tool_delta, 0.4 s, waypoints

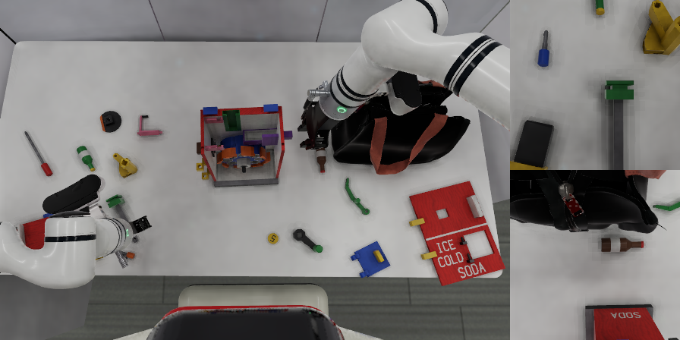R 95 676 246, -22 97 -3, 10 0 -99, 27. L -254 792 77, -8 99 15, 88 0 48, 23. Camera 866, 0 97 25, 100 0 0

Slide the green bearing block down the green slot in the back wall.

R500500500500500500501 L551477558501499499501
